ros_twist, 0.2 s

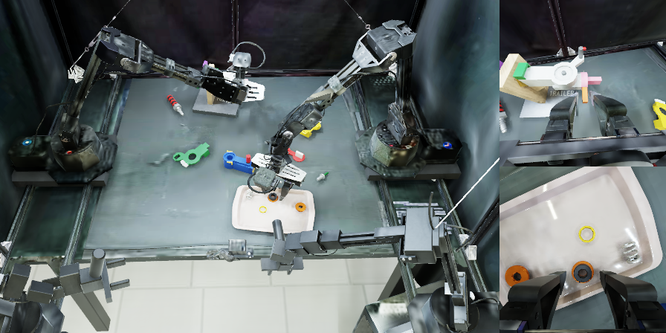R -135 -106 25, -22 13 -97, 50 86 0, 42. L 220 -22 100, 79 -16 -59, -19 -98 1, 22. Camera -883 -16 1017, 65 -2 -76, -2 -100 0

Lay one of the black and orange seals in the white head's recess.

right_twist: {linear: {x: -0.003, y: 0.002, z: -0.020}, angular: {x: 0.00, y: 0.00, z: 0.00}}
right_gripper: {position: 0.043}
left_twist: {linear: {x: 0.000, y: 0.000, z: 0.000}, angular: {x: 0.00, y: 0.00, z: 0.00}}
left_gripper: {position: 0.023}
